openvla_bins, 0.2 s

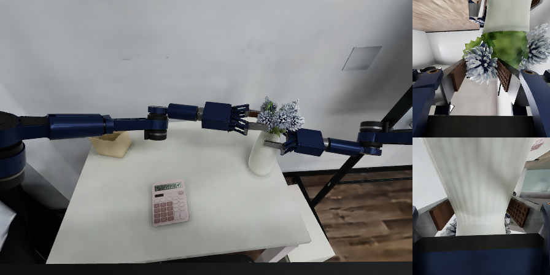R 204 -9 679, -98 -17 15, -22 71 -66, 69. L 170 -49 583, 99 12 -11, 16 -71 68, 45. Base. Camera 678, 0 -69 -73

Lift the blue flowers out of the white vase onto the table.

128 128 128 128 128 128 196 128 128 128 128 128 128 117 128 128 128
